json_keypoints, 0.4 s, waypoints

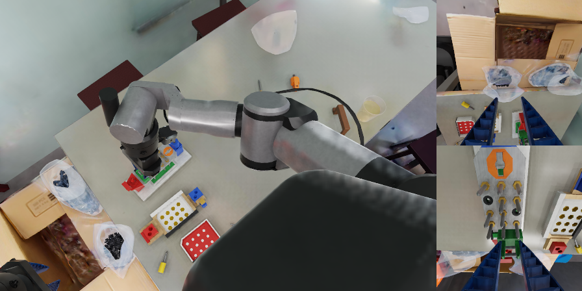R 448 25 107, -2 25 -97, -100 -9 0, 26. L 350 311 190, 15 -5 -99, 99 9 14, 35. Camera 142 -1 886, 28 -23 -93, -64 -76 0
{"right": {"points": [450.9, -5.5, 222.9, 470.8, 26.7, 106.8, 425.4, 22.6, 106.8]}, "left": {"points": [332.4, 316.8, 309.0, 377.1, 313.8, 194.4, 323.2, 308.7, 186.5]}}

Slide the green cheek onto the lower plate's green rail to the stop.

{"right": {"points": [456.5, -5.0, 222.8, 469.8, 26.7, 106.6, 436.5, 23.8, 106.8]}, "left": {"points": [333.2, 316.6, 309.0, 376.8, 313.9, 194.0, 323.3, 308.8, 186.7]}}
